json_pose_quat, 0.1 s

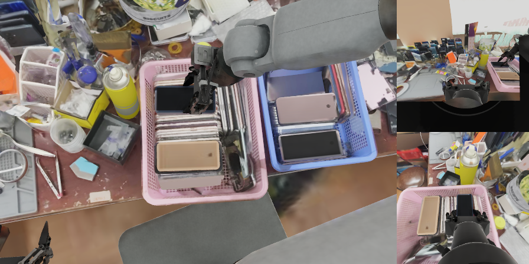R 471 -74 97, 15 38 -91, 94 -35 0, 67. L 293 322 231, 78 -24 -57, -29 -96 0, 89. Camera 126 25 1090, 25 -10 -96, -36 -93 0
{"right": {"position": [0.471, -0.074, 0.097], "rotation": [0.119, -0.805, -0.556, -0.173], "gripper": 0.067}, "left": {"position": [0.293, 0.322, 0.231], "rotation": [0.070, 0.878, -0.129, 0.456], "gripper": 0.089}}

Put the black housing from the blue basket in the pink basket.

{"right": {"position": [0.472, -0.075, 0.094], "rotation": [0.116, -0.805, -0.556, -0.172], "gripper": 0.055}}
